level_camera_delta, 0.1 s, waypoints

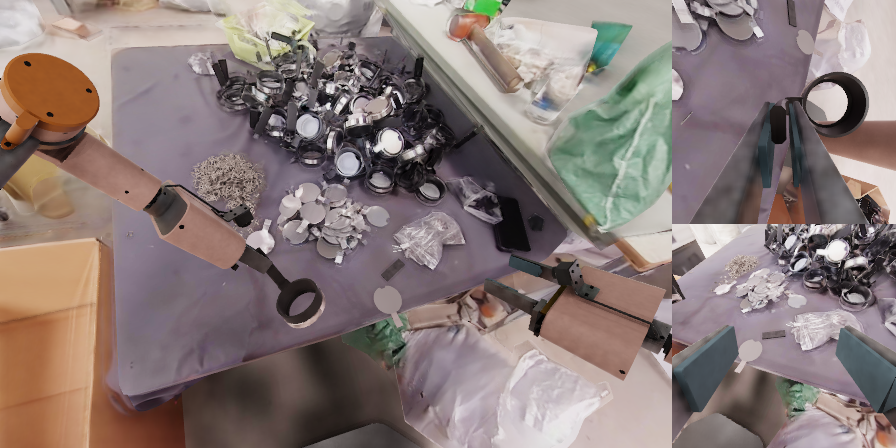R 313 398 187, -56 52 64, 79 9 61, 68. L -62 437 205, 65 75 -8, 53 -52 -67, 9. Camera 575, 11 83 54, 99 -13 0

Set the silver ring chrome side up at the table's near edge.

R396508497492472507494 L497495488471470468491
